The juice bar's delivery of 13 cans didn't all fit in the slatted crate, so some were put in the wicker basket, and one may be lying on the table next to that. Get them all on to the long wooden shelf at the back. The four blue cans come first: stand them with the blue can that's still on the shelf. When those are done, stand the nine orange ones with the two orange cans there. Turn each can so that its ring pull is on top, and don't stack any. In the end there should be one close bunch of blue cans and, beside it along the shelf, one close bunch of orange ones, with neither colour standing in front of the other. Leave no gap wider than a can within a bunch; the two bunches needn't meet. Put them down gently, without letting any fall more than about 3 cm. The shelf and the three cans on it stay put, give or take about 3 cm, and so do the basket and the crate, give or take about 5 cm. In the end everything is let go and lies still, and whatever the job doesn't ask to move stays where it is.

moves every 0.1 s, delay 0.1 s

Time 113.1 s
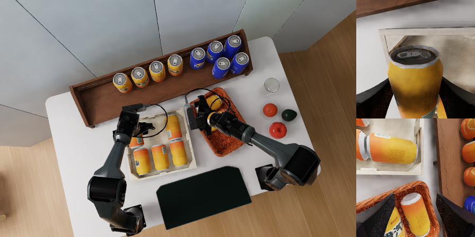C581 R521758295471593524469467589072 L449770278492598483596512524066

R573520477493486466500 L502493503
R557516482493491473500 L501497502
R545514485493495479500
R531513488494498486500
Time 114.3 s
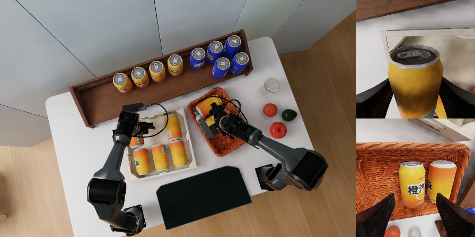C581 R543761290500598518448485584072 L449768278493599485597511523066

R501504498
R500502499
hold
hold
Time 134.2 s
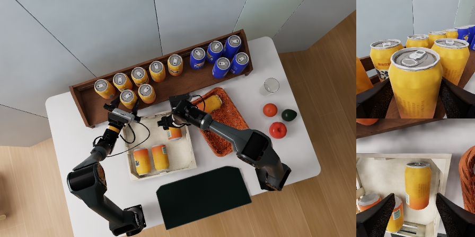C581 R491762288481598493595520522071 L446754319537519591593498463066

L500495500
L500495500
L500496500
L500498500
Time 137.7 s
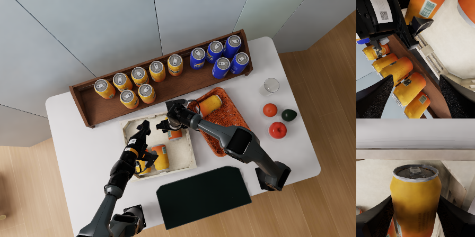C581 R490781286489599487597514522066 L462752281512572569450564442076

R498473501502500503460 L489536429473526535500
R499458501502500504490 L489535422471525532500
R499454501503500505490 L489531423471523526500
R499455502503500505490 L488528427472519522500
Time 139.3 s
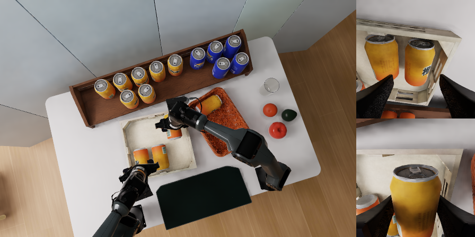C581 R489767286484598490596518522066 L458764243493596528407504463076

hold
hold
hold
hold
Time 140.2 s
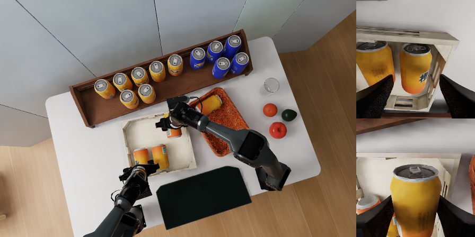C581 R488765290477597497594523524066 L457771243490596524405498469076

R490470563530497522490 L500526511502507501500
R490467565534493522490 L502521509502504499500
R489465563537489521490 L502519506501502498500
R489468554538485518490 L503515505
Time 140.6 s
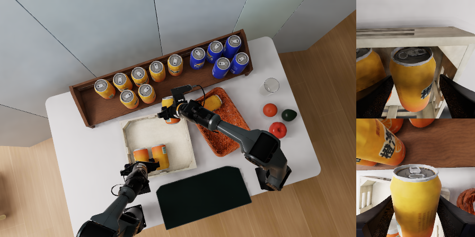C581 R486756308455586525586533539066 L456780245490596525403496476076

R488470548539483516490 L503513503500501497500
R487475539540481514490 L502507502
R487478534540481513490 L502503502
R487482528539482514490 L502501502501499499460
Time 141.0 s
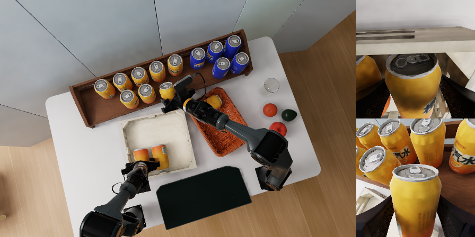C581 R484752319437565543571524567066 L457783246492597525403498477076

R488486525539483515490 L501501502501499499460
R488488521536487518490 L500495503501498499460
R490487517534489521490 L499488505502498499460
R491485513528493522490 L499473504502493498460
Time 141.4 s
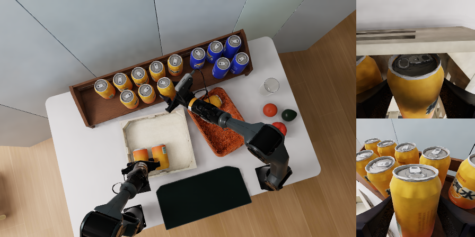C581 R481752325421537549555507583066 L457783245492597524403497477066

R493482510524495522490 L500458505503488497490
R495489507517497517490 L503457506503486495490
R498498504512499512490 L506463505503487493490
R499500504508500508490 L506476506503492495490
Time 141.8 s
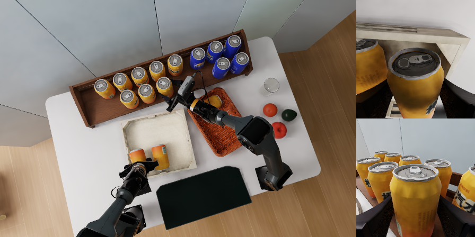C581 R479752326415517550551501586066 L456773244490597523406499465066

R500499504506500506490 L505485507503496496490
R500493505505500505490 L505489509504499497490
R500493505504501505490 L504490511505500498490
R501493505504501504490 L504490511505499498490
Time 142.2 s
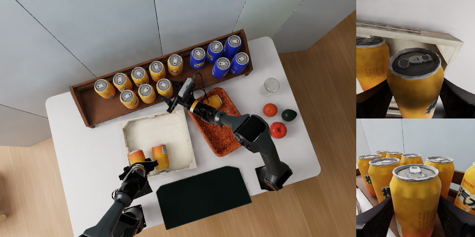C581 R479755326414514550550500587066 L456771243491597522408500461066

R501493505504501504490 L504490511505499498490
R500493505504501504490 L503492509504499498490
R501493505503501504490 L502495506
R501493504503501503490 L501498503
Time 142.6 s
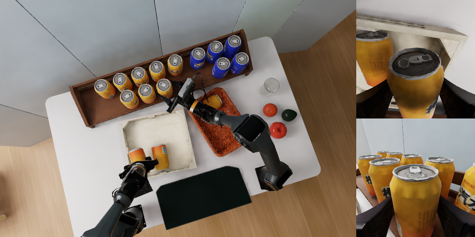C581 R479755326414512550550499587066 L457769246492596525408503460066

R501493504502501503490
R500494503
R500494502
R500496501
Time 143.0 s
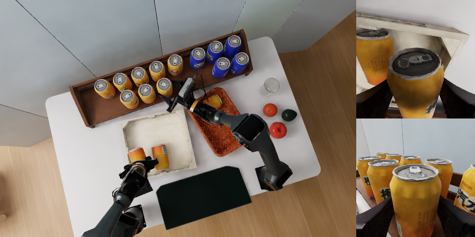C581 R479754327414510550550499586066 L457768246492596525408503460066

R500498501
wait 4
R500503499 L499499504501497499490
R500506499 L498499509503494497490
R500506499500500500514 L496496521508486493490
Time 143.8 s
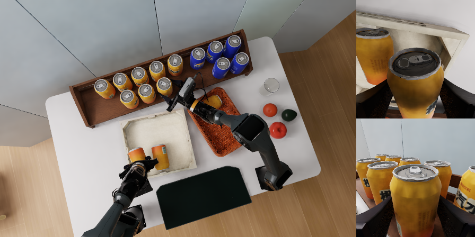C581 R479753327414509550551499586066 L457768246492596526409503458066

R500506499500500499511 L495493531512480490490
R500504499500500499509 L492489542516473486490
R501512498498500497500 L488486549518468483490
R508518494495500494500 L484485552519466480490
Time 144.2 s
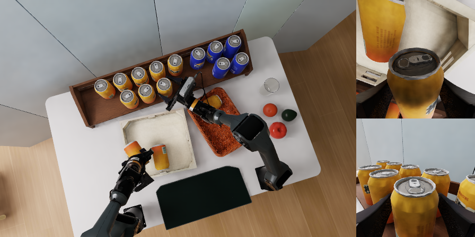C581 R478749328414502551551498586076 L453765258495592538428523435066

R513519490495500493500 L481483552520466478490
R525514483493500492500 L479481550520467477490
R534509478492500492500 L478479549520467475490
R541514479484501489500 L476478547520468473490
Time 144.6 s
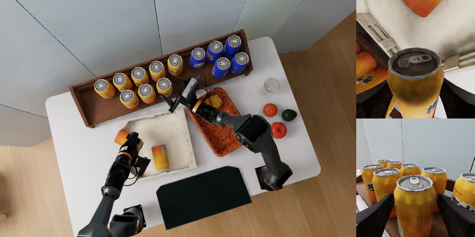C581 R485748324415507552552499586076 L445761274495584555468550420066

R543522480477501485500 L474477545521469471490
R551528491468509484500 L473476543521470469490
R560531501462516484500 L472475542520471467490
R567528506459524488500 L474474540520474464490
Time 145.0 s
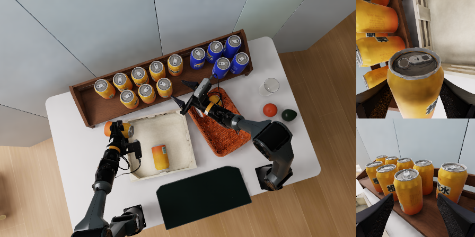C581 R499747323421528554559514580076 L435755286495572569517568429066

R572524507458529491500 L476475538520477463490
R573520500459532496500 L481477537519481460490
R574517493459535499500 L485478536519484458490
R570515482460535502500 L493480535517490455490
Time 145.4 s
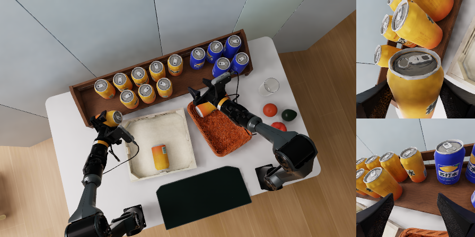C581 R517745328439549562579535551076 L426751296499562579557565450066

R566514474460534503500 L500482533516495453490
R559513463460533506500 L508485530514500452490
R555512456460532507500 L513487526513503451490
R546509454464528507500 L514492521511505456490
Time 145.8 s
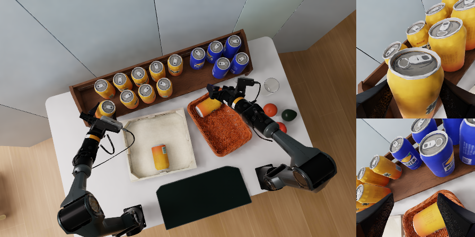C581 R539742323459570558584554495076 L424749307520544588589529466066

R538509454467524506500 L513496517509506461490
R526509461474517504500 L510502511507505474490
R518510469480512502500 L508505506506503484490
R511511478487506500500 L506503503505502492490
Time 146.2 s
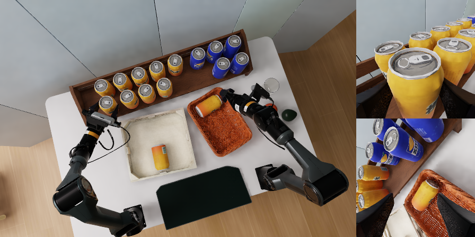C581 R548740314464580549574556463076 L426754311534532589593500464066

R507512485490503498500 L505498503506501495490
R506513488492501497500 L503494503506501497490
R506513488493501497500 L503494502505501498490
R505514488493500497500 L503493501504501498490
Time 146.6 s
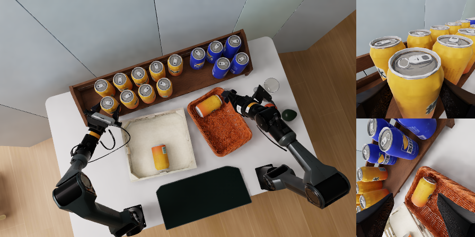C581 R549739313464580548573556460076 L427755312535529589593499464066

R505514489493500497500 L503493501503501498490
R505512490494500497500 L503494501503501498490
R504510493496500497500 L502494501503500498490
R503508495497500498500 L502494501503500498490
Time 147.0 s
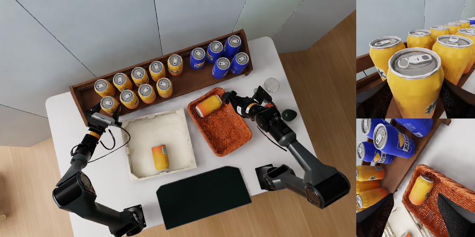C581 R550741311466583545573553458076 L427755312535529589593499464066

R501506497 L502494501503500498490
R501504499 L502495501
R500502500 L501496500
L501498500
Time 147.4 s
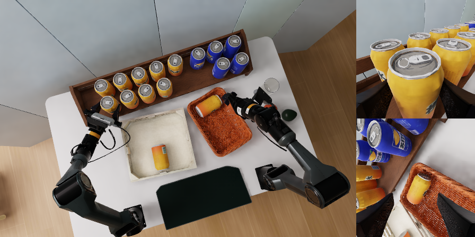C581 R550742310466584543573552456076 L427753312535526590593498464066

hold
hold
hold
R495503501497502501500 L501502500
R490507502494505501500 L500504501
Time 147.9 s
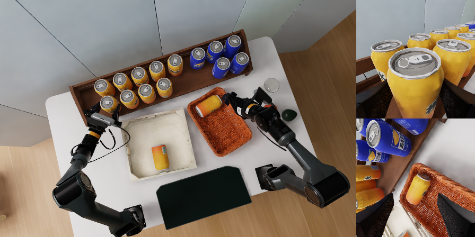C581 R550743310467584543574551456076 L427753312535526590593498464066

R477518504487512501500 L500505501500500500514
R465525506482517501500 L500504501500500500512
R460532505479522499500 L500502501500500500509
R460537503479524497500 L499507500
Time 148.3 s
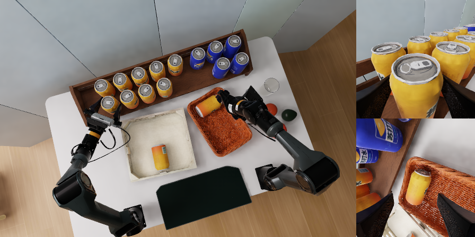C581 R543751311473590533567542439076 L427752313536523591593498464076

R470529501485520496500 L497509494496500501500
R479520500490515497500 L495507489495499501500
R489508500496508498500 L492501479494499502500
R495501501499504500500 L489498470492498502500
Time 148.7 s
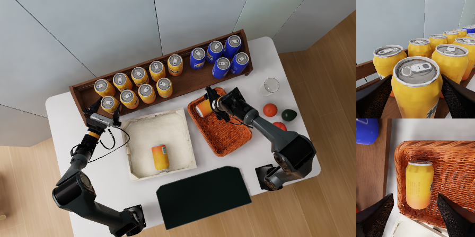C581 R534762312483596521553527420076 L426750311535523591593499464076

R498498501 L489508467485495503500
R498497501 L490520467479492504500
R498497501 L495535467471488506500
R498497501 L498544465466485507500
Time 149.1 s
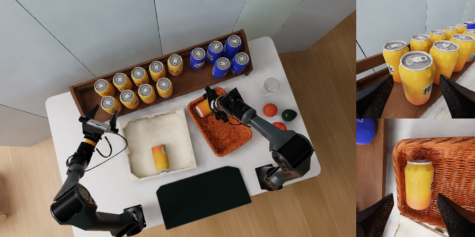C581 R534762312484596521553527419076 L423750302528538588596498471076

R498497501 L512542467466484506500
R498497501 L523536471467485505500
R498498501 L539525475471486503500
L550519477473487502500
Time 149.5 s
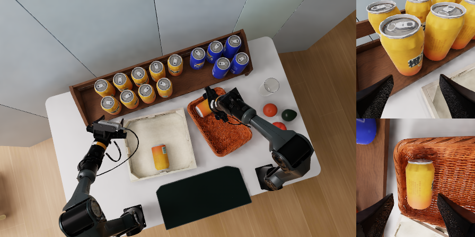C581 R533762312483596521552527419076 L432760294513567573599498484076

L558514475476488501500
L561512473478489501500
L561511468480489503500
L560508465482489504500
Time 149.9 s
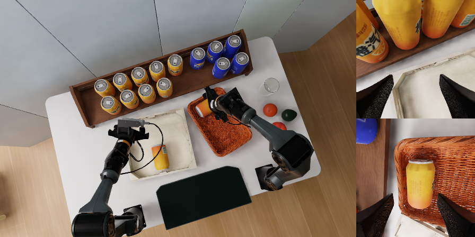C581 R533762312483596522552527419076 L455763287507583556600495494076

L553507459484488508500
L549507452485487510500
L539508441486483512500
L531510434487482515500
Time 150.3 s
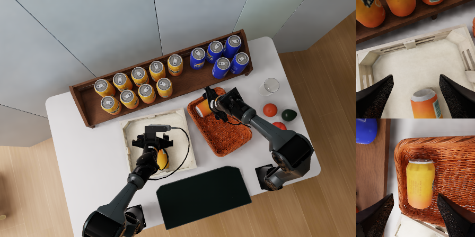C581 R533762312483596522552527419076 L474763275498589545600501502076

L517509434489482518500
L506507438492484519500
L497503454496487516500
L492501468498490514500
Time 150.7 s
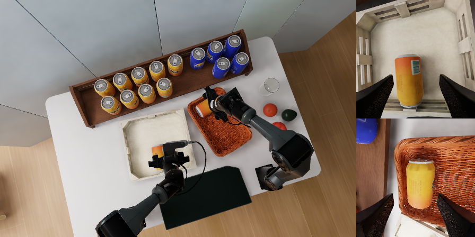C581 R533762312483596522553527419076 L485765253478592533597517517076

L489500483499493510500
L489501493500496508500
L489501497500497506500
L489501499500498506500
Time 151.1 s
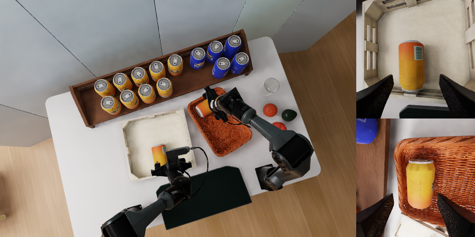C581 R533762312483596522553527419076 L485765249473591532596521521076

L489501499500498506500
L489501499500498506500
L491500500500499505500
L494500501
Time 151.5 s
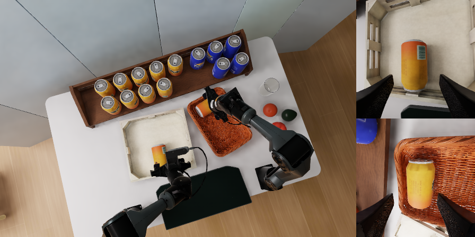C581 R533762312483596522553527419076 L483765249470590531595524522076

L497500501
hold
hold
hold
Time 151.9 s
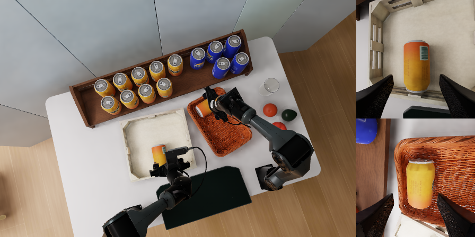C581 R533762312483596522552527419076 L482765249468589531594526522076

hold
R500506500
R499512499
R499521499
R499529499
R500528500
R500524500
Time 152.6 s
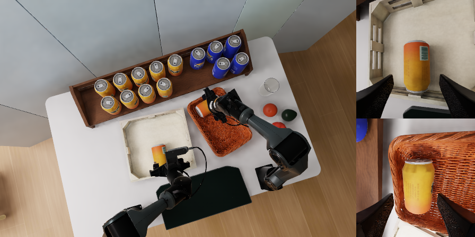C581 R533768311484596521552526419076 L482765249468589531594526522076

R501519500
R501517500
R501512500
R501508500
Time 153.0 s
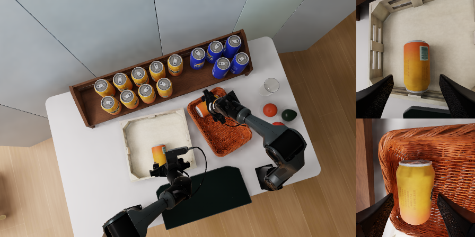C581 R533773311483596521552527419076 L482765249468589531594526522076

R503505498
R505505495
R506505492
R507503492
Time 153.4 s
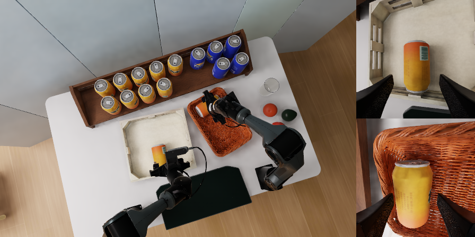C581 R533774311484596521552526419076 L482765249468589531594526522076

R507502491
R508502489
R508503488
R509504488
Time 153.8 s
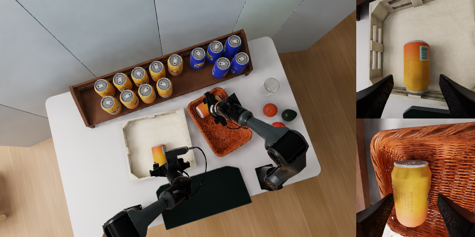C581 R534773309483596522552528419076 L482765249468589531594526522076

R507505490
R506505492
R505500494
R504494495
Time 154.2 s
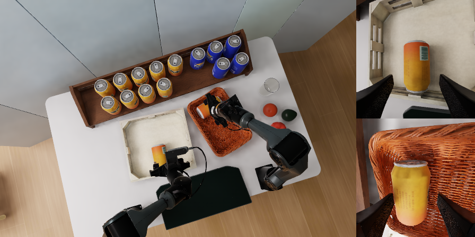C581 R535773308482596523552529420076 L482765249468589531594526522076

R504481495
R503468497
R501468499
R499473499
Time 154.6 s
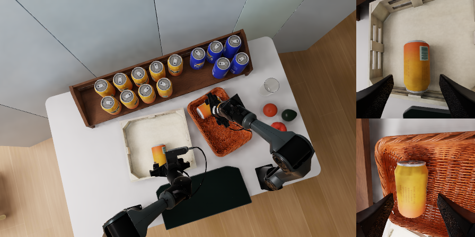C581 R536765308484596522552527419076 L482765249468589531594526522076

R499485498
R499493498
R499497499
R499497499
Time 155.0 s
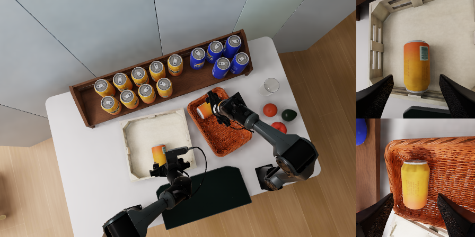C581 R536762308484596522552527419076 L482765249468589531594526522076

R499497499
R499497499
R499498499
hold
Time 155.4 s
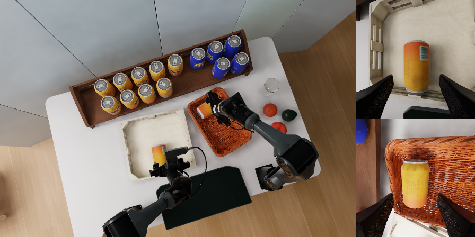C581 R536762307484596522552527419076 L482765249468589531594526522076

hold
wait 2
R505499498497499501500
R510499496495499502500
R512499498493498507500
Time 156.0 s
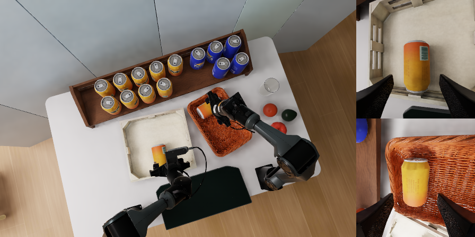C581 R536761307482596520553526420076 L482765249468589531594526522076

R513499500493498510500
R504514506495498510500
R495528511498498509500
R491537512499500505500
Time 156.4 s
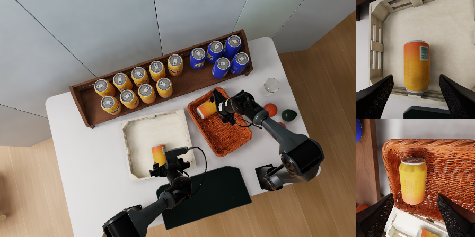C581 R537763308471595513553527420076 L482765249468589531594526522076

R491542512
R495536509
R497530507
R498525505
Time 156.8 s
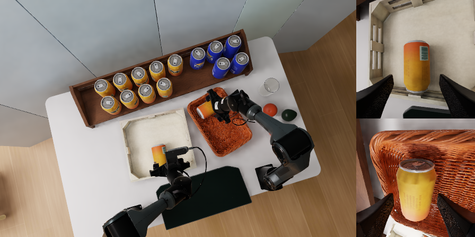C581 R534773310469594512552528419076 L482765249468589531594526522076

R498523504
R500517503
R501511502
R502508501501501500460
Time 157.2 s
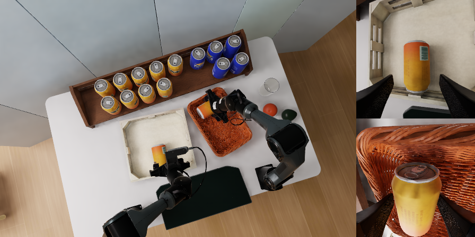C581 R533777311469594512552528419076 L482765249468589531594526522076

R502508501501501500460
R501500501501501500460
R501492502500501500460
R502478501500501500460
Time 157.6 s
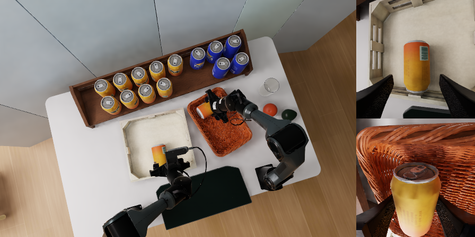C581 R533777311468594513552529419066 L482765249468589531594526522076

R502464500
R501459502
R499460506503501501490
R499473507503501501490
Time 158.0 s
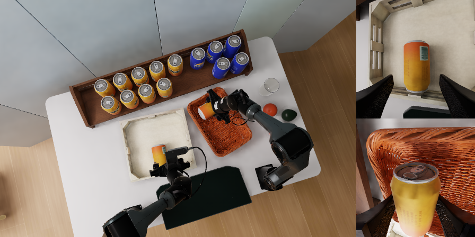C581 R534769310469595510552526419066 L482765249468589531594526522076

R498483506503501501490
R498489505503501501490
R498490506503501501490
R498490506503501501490
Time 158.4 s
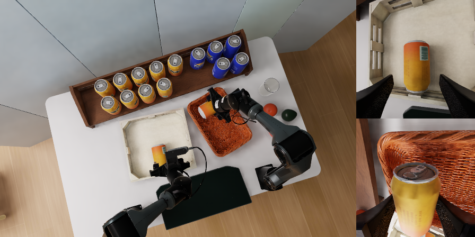C581 R535767310470595510552526418066 L482765249468589531594526522076

R498490506503501501490
R498491505
R498494504
R499497502
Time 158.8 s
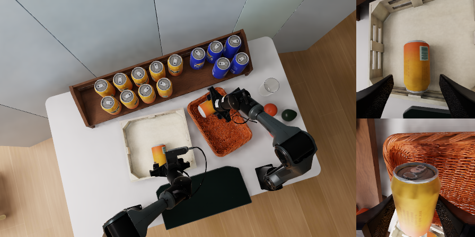C581 R534765311469594513551528419066 L482765249468589531594526522076

hold
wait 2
R499498502502498500490 L497508503
R498496504504496500490 L494517506
R495490509510489500490 L491528509
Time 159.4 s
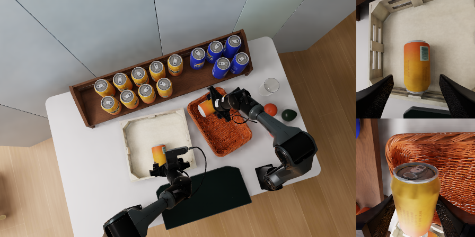C581 R534765311469594513552529419066 L481767249467589531594527521076

R492485515516484500490 L489536510501499499500
R487478523524477500490 L491533509
R484472528529473499490 L494527507
R483470531533470497490 L496521505
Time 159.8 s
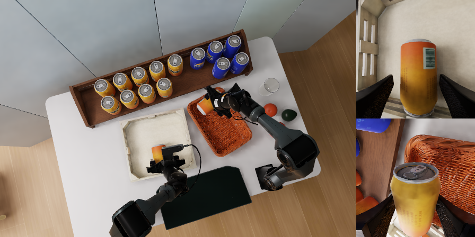C581 R531759316465591524568542440066 L477778252466589531594528522076

R483470531535470496490 L496518504500500498500
R482472532536470495490 L498512502
R481474531536471493490 L500506501
R479480528536472492490 L501502500500500498460
